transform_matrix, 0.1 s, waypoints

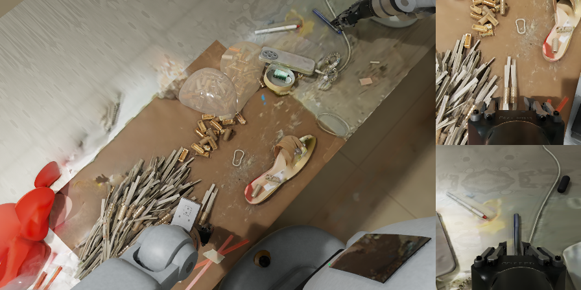R 518 -537 49, 49 4 -87, 7 -100 0, 25. L 311 117 55, 16 -31 -94, -88 -48 1, 45. Camera 187 157 1018, 24 -19 -95, -62 -78 0
right matrix: 0.867 0.072 0.493 0.518 0.061 -0.997 0.039 -0.537 0.494 -0.004 -0.869 0.049; gripper: 0.025
left matrix: 0.452 -0.878 0.157 0.311 -0.821 -0.479 -0.311 0.117 0.348 0.012 -0.937 0.055; gripper: 0.045

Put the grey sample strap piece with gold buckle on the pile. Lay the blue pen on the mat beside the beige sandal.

right matrix: 0.866 0.073 0.494 0.520 0.062 -0.997 0.039 -0.539 0.496 -0.003 -0.868 0.047; gripper: 0.026
left matrix: 0.443 -0.882 0.161 0.314 -0.828 -0.472 -0.305 0.117 0.344 0.002 -0.939 0.051; gripper: 0.046
